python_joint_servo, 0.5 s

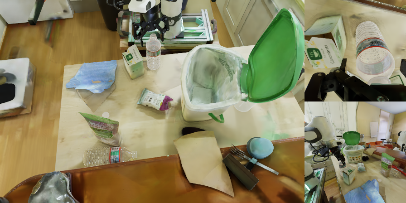R joints -4 -48 -23 -169 -11 134 -34, 320 -103 149, 24 7 -97, -33 94 -1, 89. Camera 923 -102 779, -46 0 -89, 1 100 -1
arm.servo_j([-0.066, -0.841, -0.393, -2.949, -0.187, 2.346, -0.590])
arm.gripper.move(0.089)

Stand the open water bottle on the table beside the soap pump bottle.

arm.servo_j([-0.050, -0.819, -0.413, -2.958, -0.178, 2.385, -0.603])
